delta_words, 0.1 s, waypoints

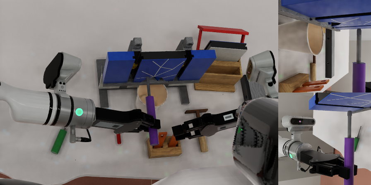R 210 689 220, -91 38 -20, 37 93 5, 32. L 154 702 236, 92 38 5, 38 -92 2, 17. Camera 860, 17 90 40, 98 -18 0

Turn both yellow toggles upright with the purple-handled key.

R right 42 up 18 away 23 tipaway 0 open 6 L left 14 down 1 away 2 tipaway 0 close 17
